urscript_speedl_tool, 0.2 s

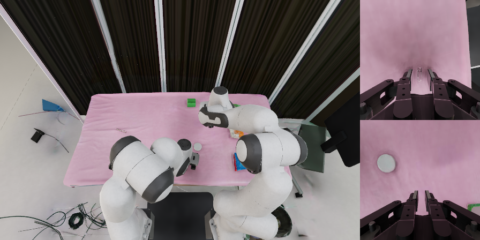R 213 1060 646, 0 100 0, 18 0 98, 14. L 35 1180 407, 0 100 0, -22 0 -98, 26. Camera 1199, 1 84 54, 100 -2 0

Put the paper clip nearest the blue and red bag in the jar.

speedl(in_tool([0.018, -0.035, 0.028, 0.00, -0.03, 0.08]), a=5) # right
rq_move(93) # right
speedl(in_tool([0.001, 0.003, -0.003, 0.00, 0.01, 0.04]), a=5) # left
rq_move(254) # left
